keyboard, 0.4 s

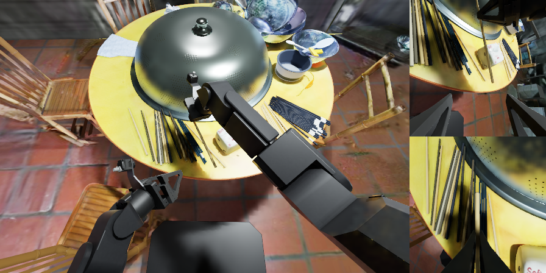R -37 509 363, -41 89 20, 83 28 47, 4. L -88 484 145, 50 47 73, 73 -68 -6, 69. Base. Camera 626, 1 87 49, 100 -1 0

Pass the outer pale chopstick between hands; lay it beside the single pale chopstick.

R> d15 f33 w12 i3 q5 l15 x4 L> a3 r5 s3
